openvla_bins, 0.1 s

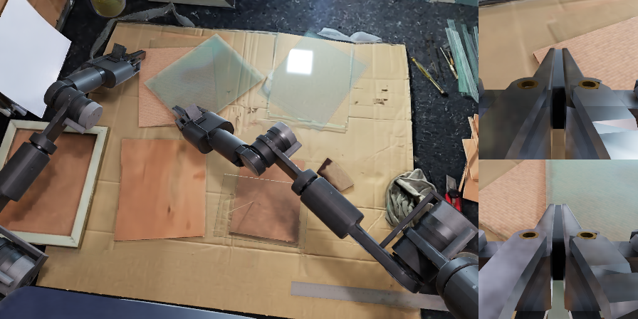R -150 -118 1110, -53 -37 77, 79 -56 27, 0. L -260 -274 1189, 32 -43 84, 92 35 -17, 0. Camera 975, 0 -44 -90

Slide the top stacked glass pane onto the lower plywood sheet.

123 128 128 128 126 128 0 128 128 128 128 128 128 0
